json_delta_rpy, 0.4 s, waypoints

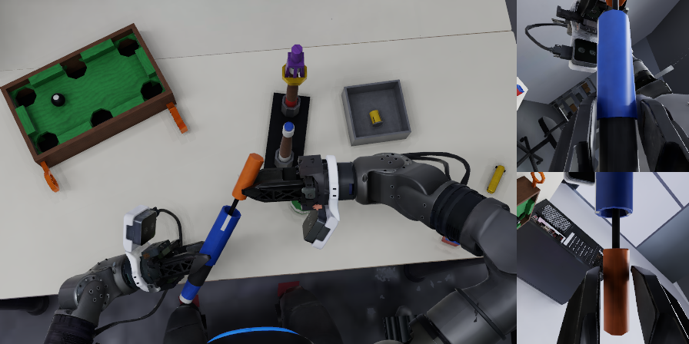R 253 -12 227, 6 100 -5, -68 7 73, 19. L 182 55 152, 7 -88 47, -47 39 80, 28. Camera 75 -3 946, 26 -3 -96, -10 -100 0

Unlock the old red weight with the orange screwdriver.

{"right": {"position": {"x": 41.5, "y": -36.3, "z": 34.8}, "rotation": {"roll": -6.2, "pitch": 8.7, "yaw": -17.1}, "grip": 0.00}, "left": {"position": {"x": -0.2, "y": 0.8, "z": 0.7}, "rotation": {"roll": 0.0, "pitch": -0.3, "yaw": 0.1}, "grip": 0.00}}
